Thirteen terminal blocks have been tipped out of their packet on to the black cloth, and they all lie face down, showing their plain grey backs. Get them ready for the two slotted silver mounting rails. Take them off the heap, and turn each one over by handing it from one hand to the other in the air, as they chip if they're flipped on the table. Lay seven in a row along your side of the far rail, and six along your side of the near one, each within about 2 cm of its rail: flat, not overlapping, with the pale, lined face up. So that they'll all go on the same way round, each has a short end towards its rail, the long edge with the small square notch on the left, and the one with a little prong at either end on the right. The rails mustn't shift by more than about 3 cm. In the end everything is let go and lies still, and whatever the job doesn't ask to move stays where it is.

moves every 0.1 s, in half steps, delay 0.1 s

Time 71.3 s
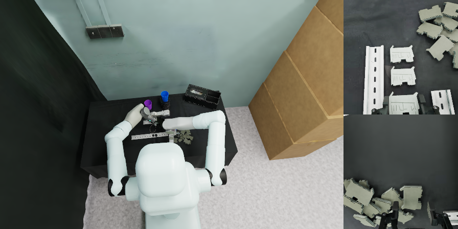C558 R501829394510599512401509510046e557717369 L482830425558582503506500400047e415740358

R503522500 L503520500
R503516500 L503516497
R501510501e507518501 L503510497
R500506500e508518499 L501506499
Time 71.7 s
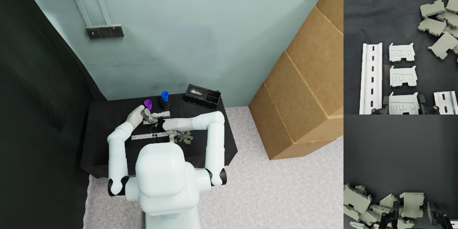C558 R501833394510599512401509509046e556719369 L483834425557582503506500400047e418743358

R500504497499502501477 L503502500501500501514
R500502497500500500477 L503502500501500501507
R500502500500500500484
R500502500500500500489
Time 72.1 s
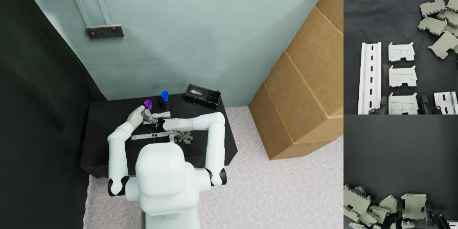C558 R501833394510599512401509510034e557721369 L483834424557582504507500400054e418743358

R500502497500500500489
R501502499500500500489
R500486497 L500484500
R500470497 L500468497
R496456502509494505490 L496456496493494493500
R495452506516488509490 L495452493484488488500
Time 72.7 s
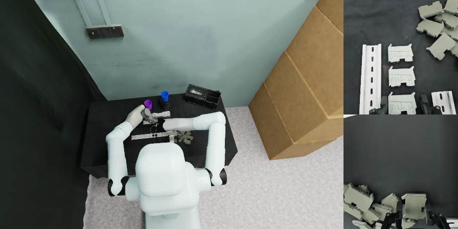C558 R501830393510599513401508509034e559719369 L483831424557582503507499400054e415741358

R495452503522482514490 L491452492478484483507
R498452506528480517490 L492452491476484482507
R500454503528478517490 L488456489475482483505
R499454501528478517490 L487456491473482482500
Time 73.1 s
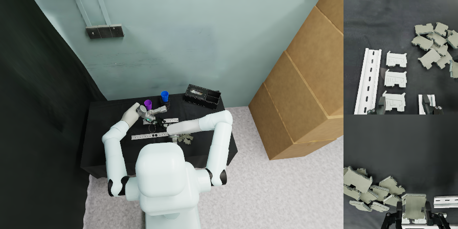C558 R500821394497595530400498496034e567713366 L482821422566575497516482403059e411739357

R499454504527480518490e566496473 L488454489475482480500
R499454504527480518490e572506470 L488458489475482480500
R496456502528480520490 L488460484473482482500
R496458499527478518490 L488460484473482482500
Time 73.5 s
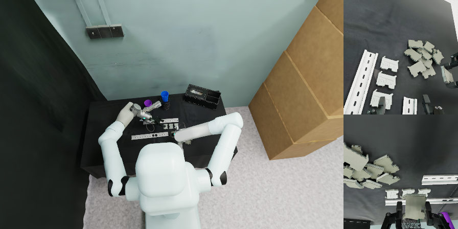C558 R498812396479586547403487479034e579711361 L479812419576565493525462411060e406739355

R499458501527478518490 L488458484475482480500
R499456507528480517490e568524459 L489458482475482480500
R500458506528482517490e571538453 L487458481473484482500
R499460504525482520490 L487458481473484482500
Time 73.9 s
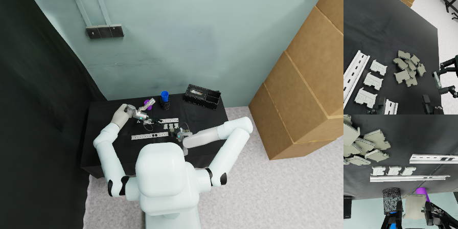C558 R497803397460571558410482460034e590713354 L477804416585553493529442423060e399739351

R497462503524480518490 L489460482475482480500
R499462507525480517490e552534450 L487462481475482480500
R498458509528480517490e552542447 L487460481473484482500
R499462507527482518490 L489460482473484482500
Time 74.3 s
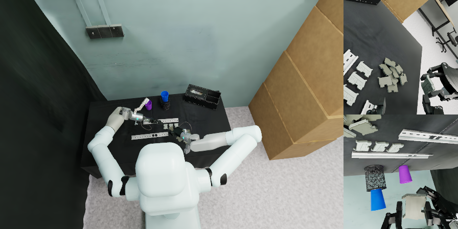C558 R495794398442552562421481442034e601718345 L475795413592539495528426439060e392740346

R496462510525482520490 L490458481473482482500
R497464513527482518490 L489460479473482482500e462518458
R497464513528482517490e520532472 L490460478475484480500e463518457
R495466512526480515490e516534476 L492458479475484480500
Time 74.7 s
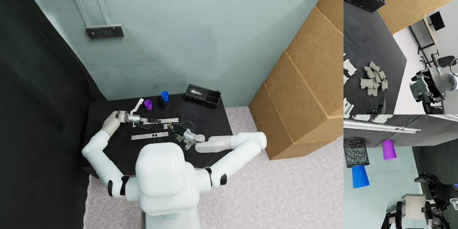C558 R493785399426530561433484427034e606723339 L473786410596527501524412458060e385742340

R494466516525482517491 L493460478473484482500
R491466516527480518491 L494458479473482482500
R484466515528478517491 L500462479473484482500
R481470518528480517490 L506462478476484482500
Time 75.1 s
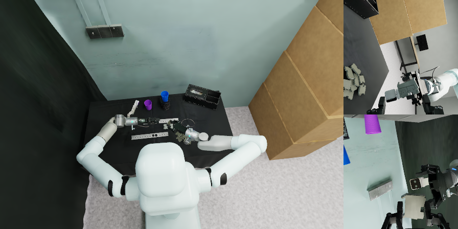C558 R490777401415509552447492416032e607727338 L472778407599514510516404479060e379744332

R482480514521486513490 L510476485482488487500
R486494509512492505490 L512490489488494492500
R486494507509494505490 L512494495491496495500
R486490507509494505490 L514494496491496495500
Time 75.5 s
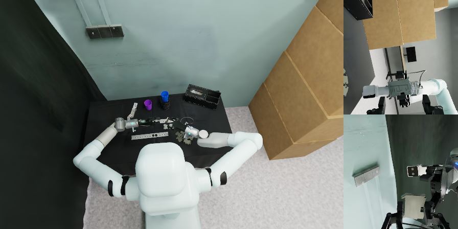C558 R487774404411496545455499411032e603730343 L474773405598507516509401491060e376744328

R488494505507494504490 L511496496494496495500
R493496505504496501490 L507500495
L501502496
Re504508496
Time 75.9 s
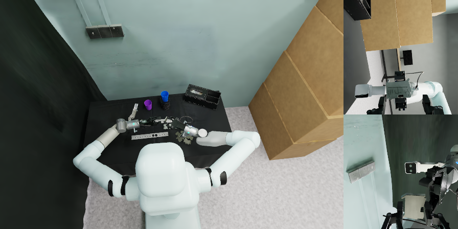C558 R486773404409493542458502409032e601731345 L476772404598505518506400494060e376744327

Re504508496
hold
hold
hold
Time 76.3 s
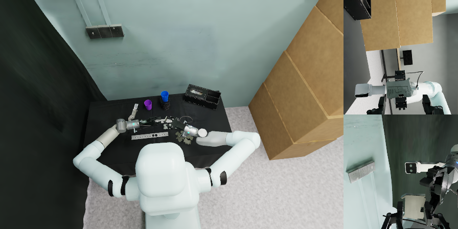C558 R485773405409492542458502409032e602731344 L476772404598505518506400494060e376744327

hold
L507504504497500503500
L515508508495500506500
L525506508495500506500
L526504510
L525502508499500504500
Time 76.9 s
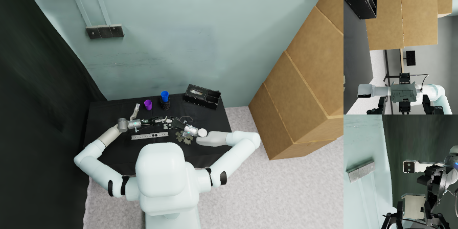C558 R485773405409492541458502409032e602731344 L479774405598509518510400498060e377744329

L516502506
L513498503e510518501
L516500503e510524501
L517500502
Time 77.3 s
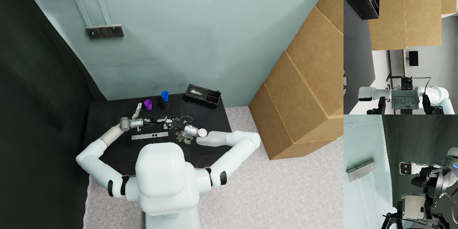C558 R485773405409492541458502409032e602731344 L482775406598511518512401498060e378745330

L514500502
L513500503
L510500504
L506500502e507516498
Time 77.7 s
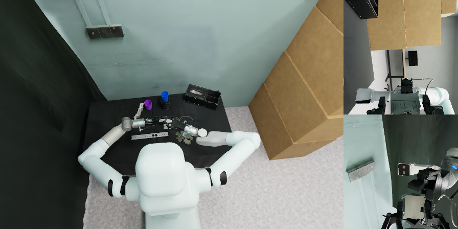C558 R485773405409492541458502409032e602731344 L485775407598511518512401498060e380748331

L500500503500500500477e505516497
L501498501499500499478
L500500503500500500484
L499502501500500500491
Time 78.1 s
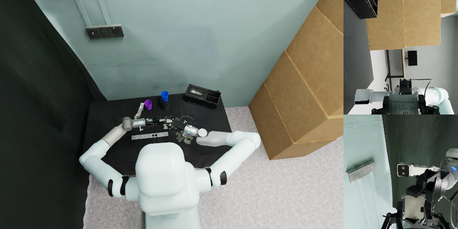C558 R486773405409493542458502409032e602731344 L486775407598511518511401499047e381749331

L499500501500500500491
L499500501500500500491
hold
hold
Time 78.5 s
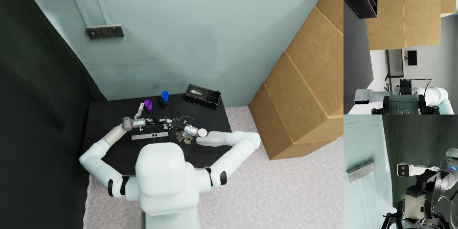C558 R486773405409493542458502409032e602731344 L486774407598511518511401499047e381749331

hold
hold
R500498500500500500515
R500498500500500500515
R499500499500500500512
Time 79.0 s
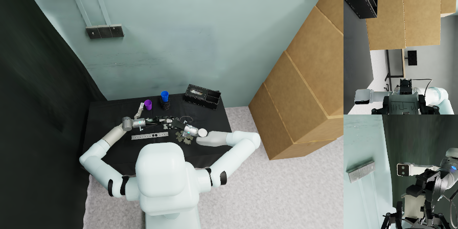C558 R485773405409492541458502409039e602731344 L485775407598511518511401499047e381750331

hold
hold
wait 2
R514508493495502490500 L488504505509506505490
R528512487490504481500 L475508513515512510490
